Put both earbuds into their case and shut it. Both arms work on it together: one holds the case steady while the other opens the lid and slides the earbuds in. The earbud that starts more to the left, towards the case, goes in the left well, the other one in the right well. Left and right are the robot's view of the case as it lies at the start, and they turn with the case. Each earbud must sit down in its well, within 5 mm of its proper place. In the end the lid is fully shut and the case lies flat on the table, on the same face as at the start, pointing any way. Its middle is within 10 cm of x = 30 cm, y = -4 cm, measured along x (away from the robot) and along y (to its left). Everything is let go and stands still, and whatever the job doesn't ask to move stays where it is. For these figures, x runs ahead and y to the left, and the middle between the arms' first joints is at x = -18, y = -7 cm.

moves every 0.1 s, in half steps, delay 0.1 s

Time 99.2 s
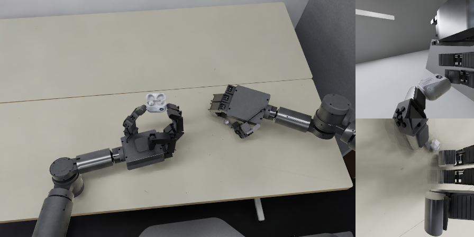C561 R545719371493599512561513422029e642668300 L488674351500417556599492489043e423683253

R493500495500508500500
R492500497500506500500
R494500499500506500500
R494500499500506500500
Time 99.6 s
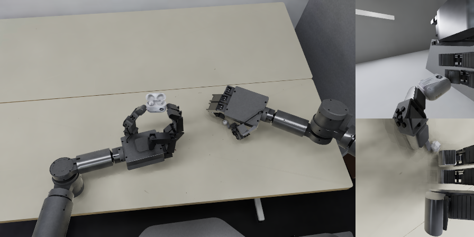C561 R544720370494599512557513419029e643669299 L488674351500417556599492489043e423683253

R492502497500506500500
R494502497
R496500499500504500500
R496500499500506500500
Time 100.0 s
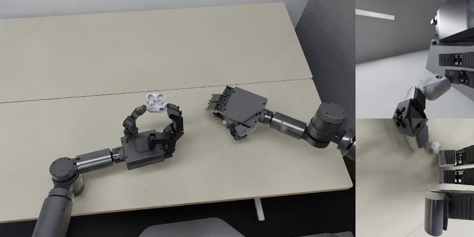C561 R543720370495599513553513416029e642670298 L488674351500417556599492489043e423683253

hold
R496500499
R496500499
R496500499500502500500
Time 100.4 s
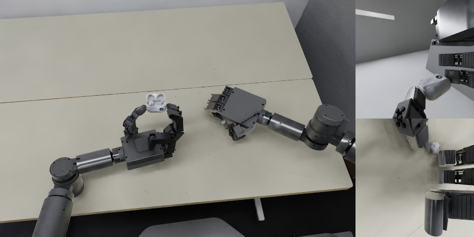C561 R542720370495599513552514415028e642671297 L488674351500417556599492489043e423683253

R496500499
R494500501500504500500
R496500501
R496500499
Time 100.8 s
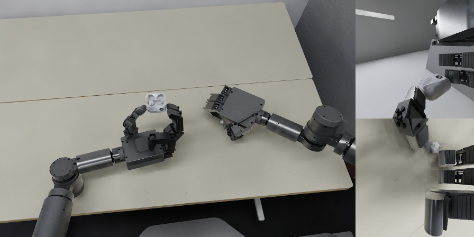C561 R541720370496599513550513414028e641672297 L488674351500417556599492489043e423683253

R496500499500502500500
hold
hold
hold
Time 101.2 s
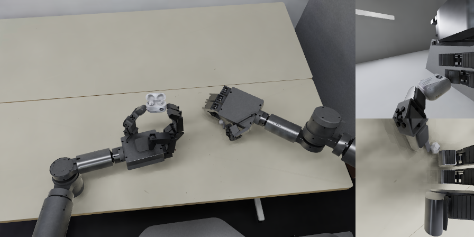C561 R540720370496599513549513414029e640672297 L488674351500417556599492489043e423683253

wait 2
R496500499
R494500497
R488500498500504500500
R484500500500508500500
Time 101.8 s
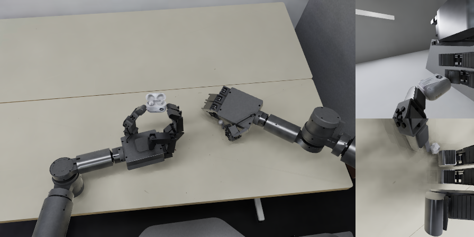C561 R539720370496599513548513413029e640672296 L488674351500417556599492489043e423683253

R490500499
R492502501
R488500502500504500500
R488500502
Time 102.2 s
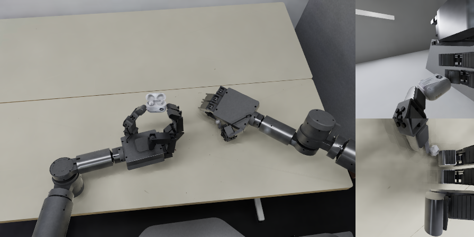C561 R537720370496599513545514412029e637674296 L488674351500417556599492489043e423683253

R491500505500504500500
R491500505500504500500
R492500503500504500500
R492500503
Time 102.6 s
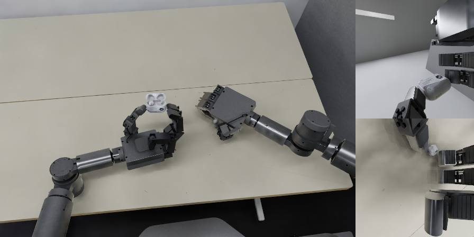C561 R534720371496599514543514411029e635675296 L488674351500417556599492489043e423683253

R493500503500504500500
R493498505
R493500503
R495500503500502500500
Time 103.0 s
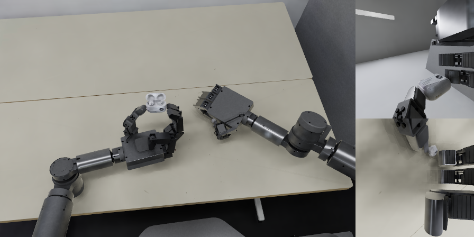C561 R533720371497599513541514410028e633676295 L488674351500417556599492489043e423683253

R495500503
R497500504
R498500502500502500500
R498500502
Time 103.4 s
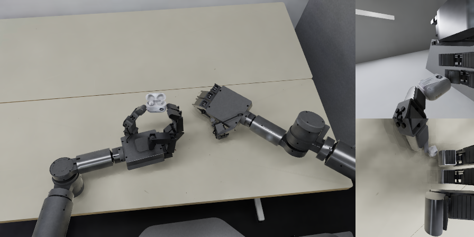C561 R532720372497599513540514409028e632676296 L488674351500417556599492489043e423683253

R497500504
R497500504
R497502504500502500500
R497500504
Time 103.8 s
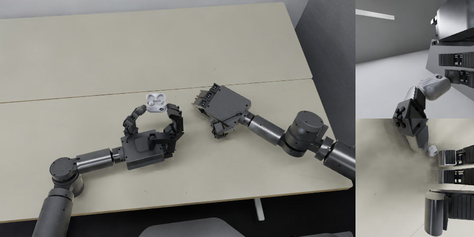C561 R531720372497599513539514409028e631676296 L488674351500417556599492489043e423683253

R497500504
R497500504
R495500503500502500500
hold
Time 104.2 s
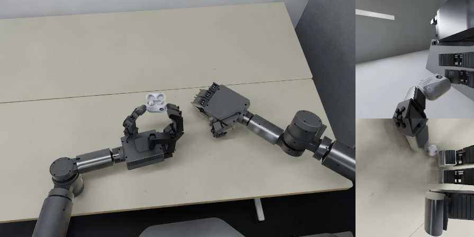C561 R531720373497599513538514409028e630676296 L488674351500417556599492489043e423683253

hold
hold
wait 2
R499500492
R498500486
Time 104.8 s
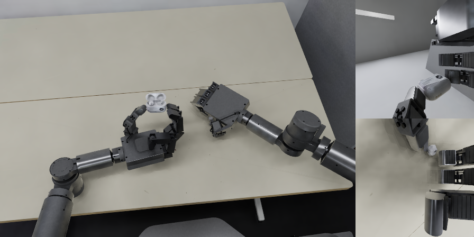C561 R530720373497599514538514408028e629676296 L488674351500417556599492489043e423683253

R493502495
R487502504498504500500
R489498506
R491500507
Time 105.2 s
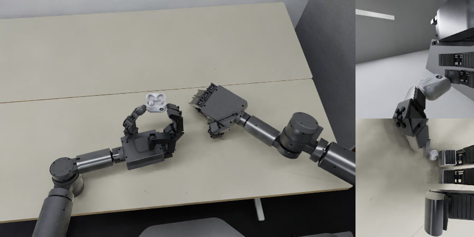C561 R529720372497599513536513408028e628677295 L488674351500417556599492489043e423683253

R491500507500502500500
R500500500500500500500
R500500500
R497502493
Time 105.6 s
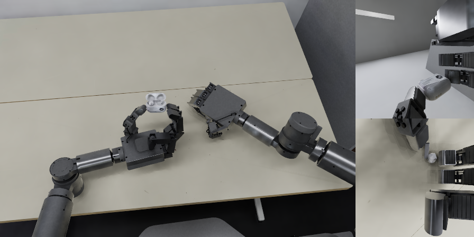C561 R528719372497599512536513408028e627677295 L488674351500417556599492489043e423683253

R503500492
Re504500501
hold
hold
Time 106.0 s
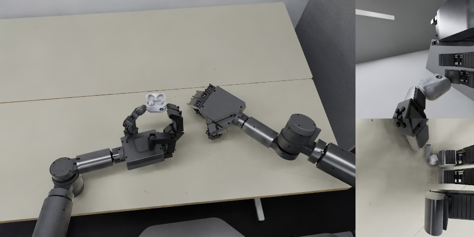C561 R528720371497599513536513408028e627677295 L488674351500417556599492489043e423683253

hold
hold
R500496500
R500494500502504500500
R503496507
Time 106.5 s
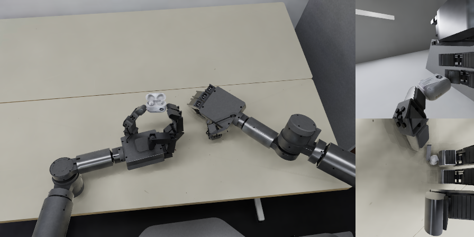C561 R528720371498599513536513408028e627677295 L488674351500417556599492489043e423683253

R508502513
R500500512
R491500509
R491500505
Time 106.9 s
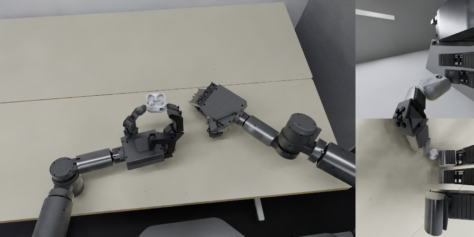C561 R529720373498599513534513407028e627677295 L488674351500417556599492489043e423683253

R493498505500502500500
R493500509500504500500
R491500507
R491500505
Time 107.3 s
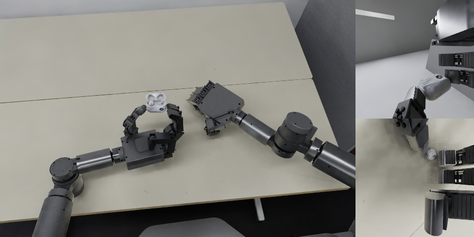C561 R527720374498599513533513407029e624677295 L488674351500417556599492489043e423683253

R493500507500502500500
R495500507
R495500505500502500500
R497498504
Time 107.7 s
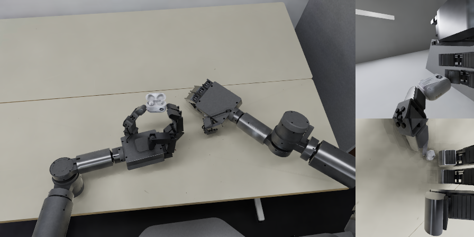C561 R525720376498599513532513406029e622677296 L488674351500417556599492489043e423683253

R497500504
R497500504
R497500504500502500500
R497500504
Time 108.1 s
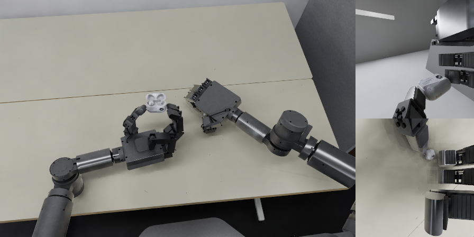C561 R525720376498599513531513406029e621677296 L488674351500417556599492489043e423683253

R495498503
R497500506
R497500504
R497500504500502500500
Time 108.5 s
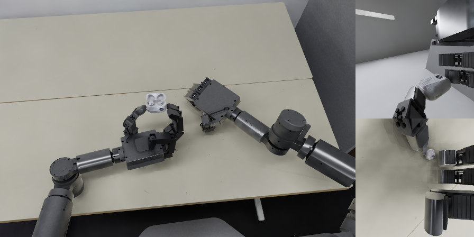C561 R524720377498599513530513406029e619677296 L488674351500417556599492489043e423683253

R497500504
R497500504
R497500504
R497498504
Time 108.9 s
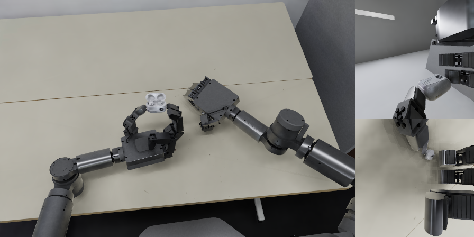C561 R524720378498599513530513405029e618677296 L488674351500417556599492489043e423683253

R497500504500502500500
hold
hold
hold
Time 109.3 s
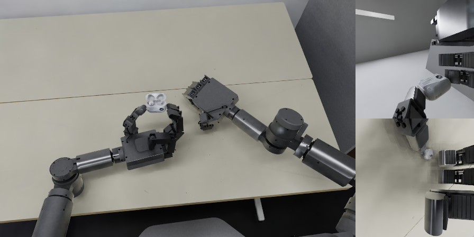C561 R523719379498599513529513405029e617677296 L488674351500417556599492489043e423683253

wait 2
R503496496
R503492490
R503494494497490506500
R506498503494482513500
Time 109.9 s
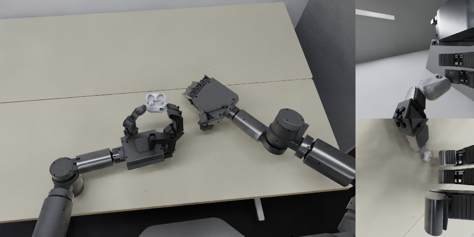C561 R523718378497599513531513406029e619677297 L488674351500417556599492489043e423683253

R507498505494484511500
R507498505495484509500
R505498505494484511500
R503498505494486511500
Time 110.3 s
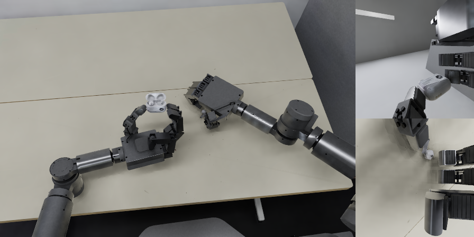C561 R525718379487599507541512410029e621674299 L488674351500417556599492489043e423683253

R504500503497488508500
R502498500497488508500
R502498500497486510500
R504496503497486510500
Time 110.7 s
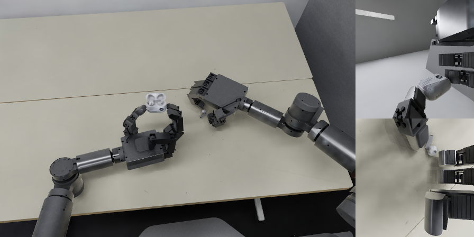C561 R526719379480598502549512413029e620672302 L488674351500417556599492489043e423683253

R504498503495488509500
R500498502497492506500
hold
R498502500
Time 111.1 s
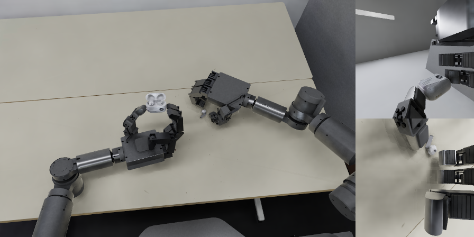C561 R527718380475597498554512417029e617669305 L488674351500417556599492489043e423683253

R500506500
hold
R500502500
R500504500
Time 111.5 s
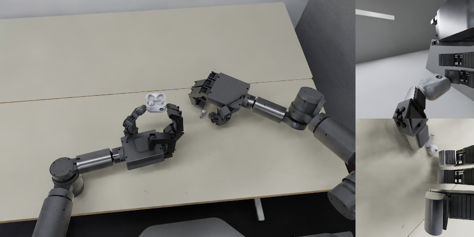C561 R527719380475597498554512417029e616668305 L488674351500417556599492489043e423683253

hold
hold
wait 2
R498500500500498500500
R496500501
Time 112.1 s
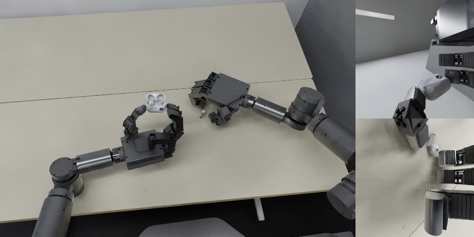C561 R527719380475597498555512417029e616668305 L488674351500417556599492489043e423683253

R494500501500496500500
R494500499
R496498499
hold
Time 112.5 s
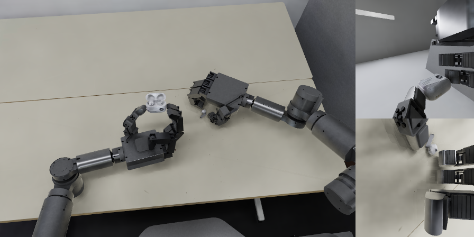C561 R526720380475597497556512418029e614666307 L488674351500417556599492489043e423683253

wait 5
R500502500
R500506500
R498508502500498500494e484486510
R498506500500498500494e484486510
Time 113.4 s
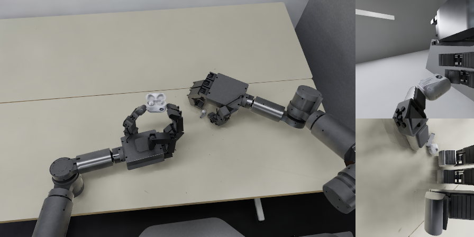C561 R526720380475597497557512418028e613666307 L488674351500417556599492489043e423683253

R496504499500500500495
R498506500
R498504500
R498504500
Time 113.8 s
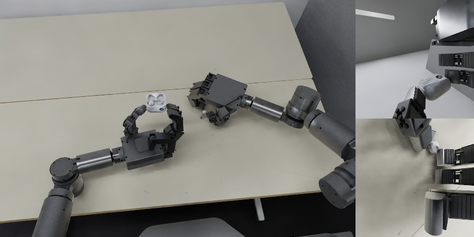C561 R525721380475597497557512418019e611664309 L488674351500417556599492489043e423683253

R500502500500500502494
R500500500500500500494
hold
hold
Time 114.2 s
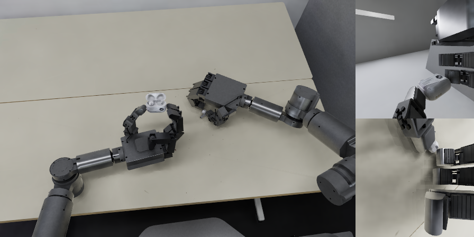C561 R525721380475597498557513419012e609663310 L488674351500417556599492489043e423683253

hold
hold
hold
hold
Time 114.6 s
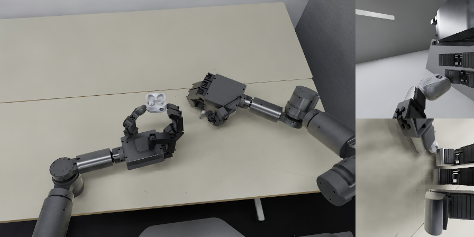C561 R524721380475597497557513419013e609663309 L488674351500417556599492489043e423683253

hold
R500500500500500500494
R500500500500500500494
hold
R500500500500500500505
hold
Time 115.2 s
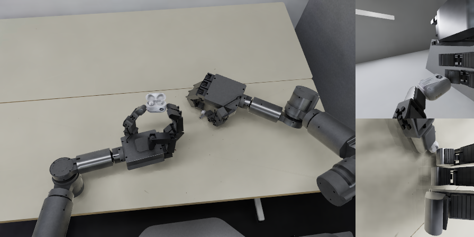C561 R524721380475597498557513419008e609663309 L488674351500417556599492489043e423683253

hold
hold
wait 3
R500494500
R500484500
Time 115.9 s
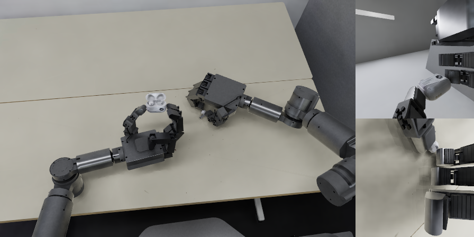C561 R524721380475597498557513419009e610663309 L488674351500417556599492489043e423683253

R502480500
R502476500
R502478500
R502480500
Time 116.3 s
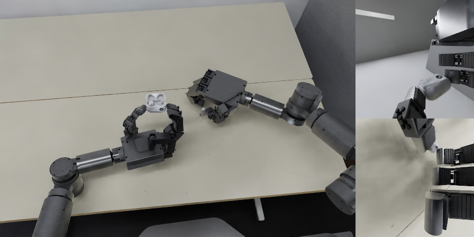C561 R524716380475597498557513419009e615666307 L488674351500417556599492489043e423683253

R502476500
R500472500
R502480500
R502492500
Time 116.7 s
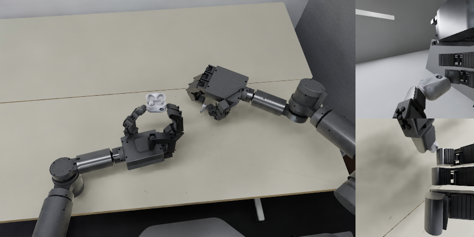C561 R524711380475597498557513419009e619666307 L488674351500417556599492489043e423683253

hold
hold
hold
R509494505
R519490509
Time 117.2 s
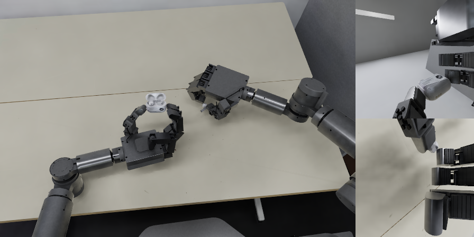C561 R525710380475597498557513419009e621666308 L488674351500417556599492489043e423683253

R519490509
R517492509
R515494508
R513492506
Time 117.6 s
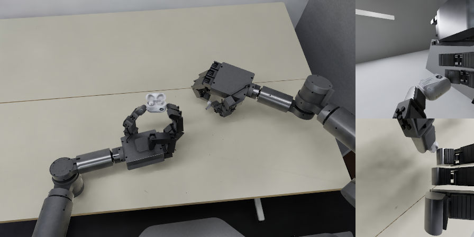C561 R528709382475597498557512419009e623665308 L488674351500417556599492489043e423683253

R509494505
R509496505
R510494503
R510494503
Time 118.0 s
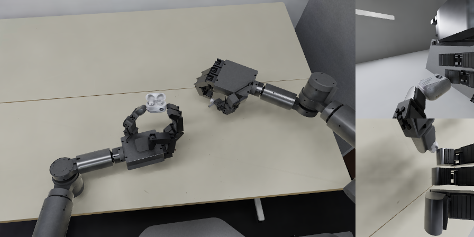C561 R531707383475597498557512419009e625664309 L488674351500417556599492489043e423683253

R509496505
R507496505
R506494503
R506496503
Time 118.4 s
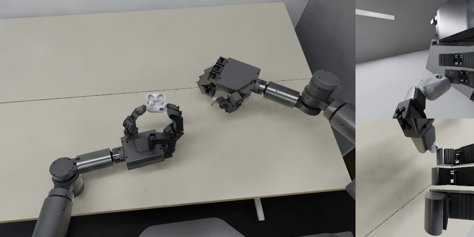C561 R532706384475597498557513419009e626664309 L488674351500417556599492489043e423683253

R508498503
R506498503
R504498503
R504498501
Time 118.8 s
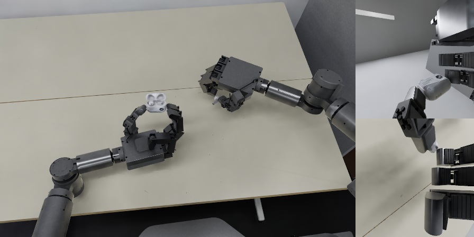C561 R533706384475597498557513419009e627663309 L488674351500417556599492489043e423683253

R504498501
R504498503
R504498503
R504498501
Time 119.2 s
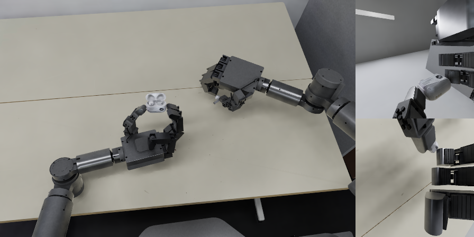C561 R534705385475597498557513419009e627663310 L488674351500417556599492489043e423683253

R504498501
R504498503
R504498503
R504498503
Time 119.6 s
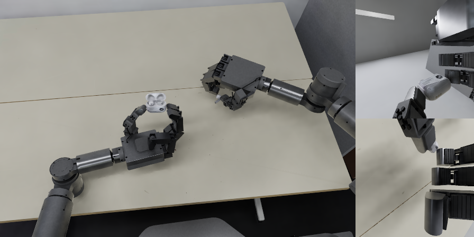C561 R535705385475597498557513419009e628663310 L488674351500417556599492489043e423683253

R504498503
hold
hold
hold
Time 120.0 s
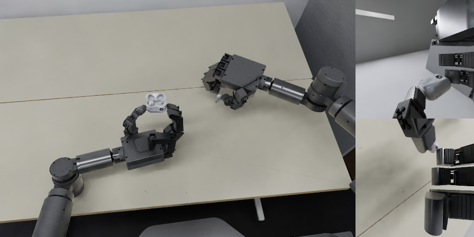C561 R536704385475597498557513419009e628662310 L488674351500417556599492489043e423683253

hold
R493492495502496500500e498500502
R474474486512488500500e492498503
R453452475527476498500e485496506
R435430460539466496500e477494509
R425416449550460493500e473494508
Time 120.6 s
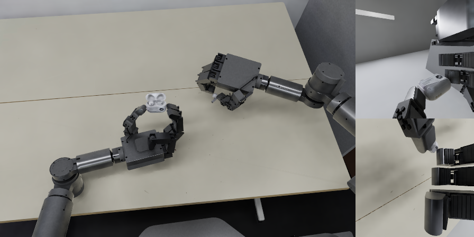C561 R529697382476597507567522429008e626661311 L488674351500417556599492489043e423683253

R423410442558458492500e466492509
R430408441562456491500e464490511
R438408442566458489500e460486510
R445410446568462490500e462486509
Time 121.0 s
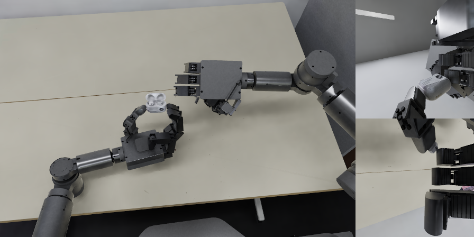C561 R515680371475590536585538463008e619660313 L488674351500417556599492489043e423683253

R458418456566468487500e464486509
R468426467562476489500e465486507
R477434476554480490500e469488506
R486444484546486490500e473486506
